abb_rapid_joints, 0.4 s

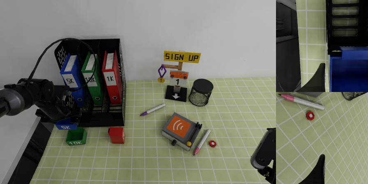R joints 9 38 -24 -13 40 -44, 198 -301 165, 66 -5 -75, 63 -50 59, 83. L joints 0 96 -60 4 49 -2, 333 316 97, 18 7 -98, 0 -100 -8, 76. Camera 23 24 591, 67 4 -74, 0 -100 -5
T_ROB_R: MoveAbsJ [8.6,37.7,-24.1,-12.8,40.4,-43.5], vmax, fine, tool0;
T_ROB_R: g_MoveTo 82.9;
T_ROB_L: MoveAbsJ [-0.4,96.1,-60.3,4.3,49.4,-2.2], vmax, fine, tool0;
T_ROB_L: g_MoveTo 75.7;

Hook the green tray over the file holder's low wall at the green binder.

T_ROB_R: g_MoveTo 82.2;
T_ROB_L: MoveAbsJ [-0.9,88.4,-61.2,1.4,55.9,0.0], vmax, fine, tool0;
T_ROB_L: g_MoveTo 75.3;
